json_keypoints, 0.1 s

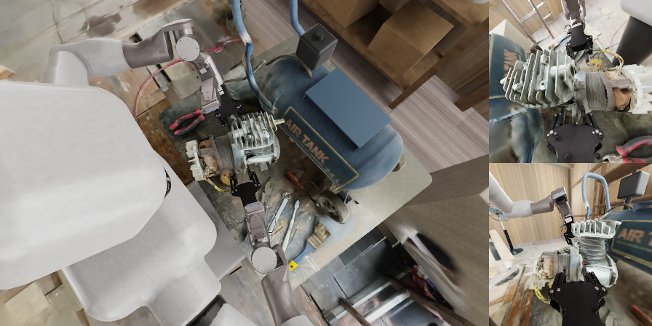R 235 -1 145, 42 91 -4, 91 -42 -4, 37. L 319 125 152, -4 -69 -72, -87 38 -32, 39. Camera 128 -148 896, 17 21 -96, 77 -63 0
{"right": {"points": [184.6, -109.9, 149.6, 208.9, 11.0, 145.7, 260.5, -12.9, 143.5]}, "left": {"points": [323.4, 208.1, 238.7, 293.1, 135.9, 143.1, 344.4, 113.6, 161.9]}}

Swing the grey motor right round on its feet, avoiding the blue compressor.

{"right": {"points": [184.6, -109.9, 149.5, 209.5, 10.7, 145.7, 259.9, -12.6, 143.5]}, "left": {"points": [322.8, 209.0, 237.7, 293.8, 136.3, 142.5, 342.3, 115.1, 160.3]}}
